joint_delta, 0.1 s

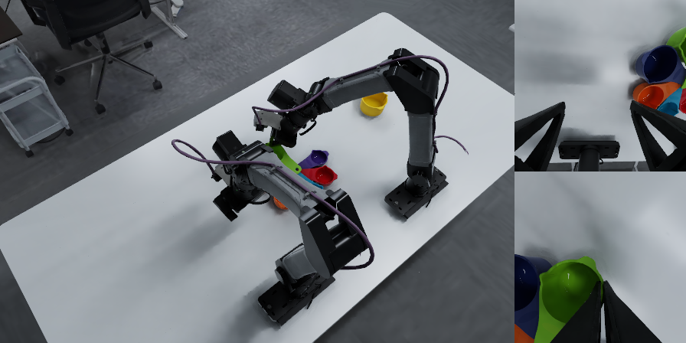R joints 30 108 67 -22 -6 -12, 366 2 52, 32 31 -89, 69 -72 0, 3. L joints -2 72 52 -60 0 -7, 230 221 121, 17 -1 -99, 8 -100 3, 89. Camera -193 520 1059, 42 -35 -84, -62 -78 1

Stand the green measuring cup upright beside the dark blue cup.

R498504486534503507497 L500500500500500500501
